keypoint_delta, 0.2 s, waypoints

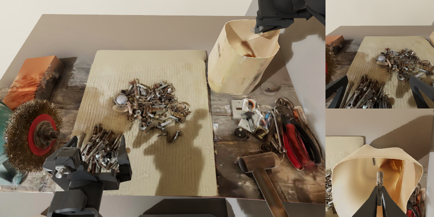R 241 294 352, 1 96 29, 100 -1 1, 7. L -131 365 91, -3 33 94, 100 2 3, 99. Camera 507, 1 91 42, 100 -1 0

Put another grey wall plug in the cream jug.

R491502503501498503492499504
